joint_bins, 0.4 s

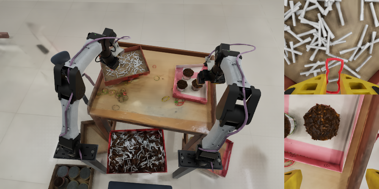R joints -8 103 89 -66 -3 -13, 374 -353 141, 19 2 -98, 9 -100 0, 72. L joints -16 125 118 -70 3 15, 455 172 137, 21 -11 -97, -52 -86 -2, 14. Camera -177 -38 881, 52 4 -85, 7 -100 0

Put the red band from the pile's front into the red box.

128 128 128 128 128 128 195 128 128 126 130 128 127 0
